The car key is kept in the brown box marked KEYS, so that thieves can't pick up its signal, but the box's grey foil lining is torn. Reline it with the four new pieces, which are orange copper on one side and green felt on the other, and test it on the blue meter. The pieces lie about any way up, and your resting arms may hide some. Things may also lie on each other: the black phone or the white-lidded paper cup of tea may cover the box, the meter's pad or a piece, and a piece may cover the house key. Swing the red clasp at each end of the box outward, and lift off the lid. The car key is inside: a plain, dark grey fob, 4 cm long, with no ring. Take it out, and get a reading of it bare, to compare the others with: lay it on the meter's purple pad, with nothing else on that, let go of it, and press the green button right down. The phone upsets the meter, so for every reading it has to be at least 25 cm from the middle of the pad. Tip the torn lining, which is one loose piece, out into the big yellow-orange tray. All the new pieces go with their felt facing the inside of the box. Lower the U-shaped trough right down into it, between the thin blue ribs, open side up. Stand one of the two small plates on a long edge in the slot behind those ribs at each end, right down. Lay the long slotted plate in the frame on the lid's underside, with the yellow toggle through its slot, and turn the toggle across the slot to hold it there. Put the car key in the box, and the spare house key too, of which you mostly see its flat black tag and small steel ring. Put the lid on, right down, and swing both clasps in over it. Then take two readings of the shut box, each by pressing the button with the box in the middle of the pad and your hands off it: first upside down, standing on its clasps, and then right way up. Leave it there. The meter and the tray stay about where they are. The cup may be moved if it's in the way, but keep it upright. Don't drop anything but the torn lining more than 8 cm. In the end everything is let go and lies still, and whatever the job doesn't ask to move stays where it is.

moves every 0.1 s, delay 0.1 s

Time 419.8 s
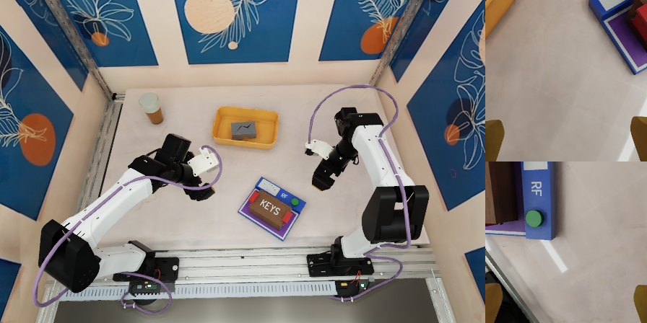C560 R560702353474596493555521581092 L468702352546583532547508412092

hold
hold
hold
hold
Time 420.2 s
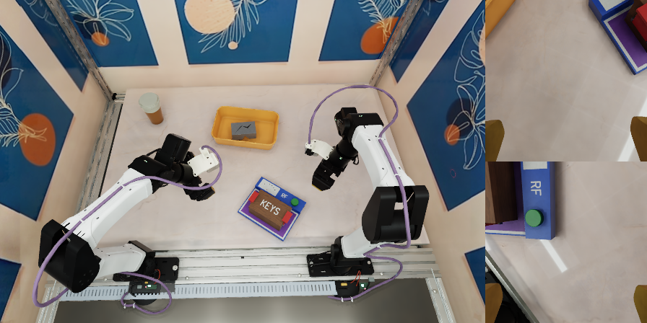C560 R561702353474596493555520581092 L468702352546583532547508412092

hold
hold
hold
hold
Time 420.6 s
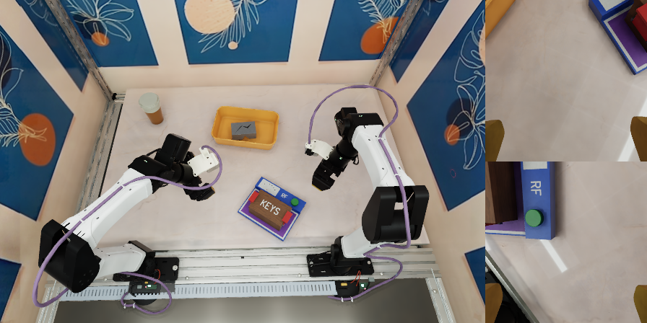C560 R561702353474596493555520581092 L468702352546583532547508412092

hold
hold
hold
hold
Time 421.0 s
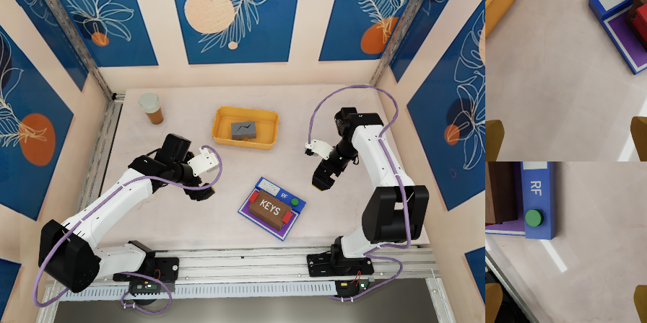C560 R561702353474596493555520581092 L468702352546583532547508412092

done
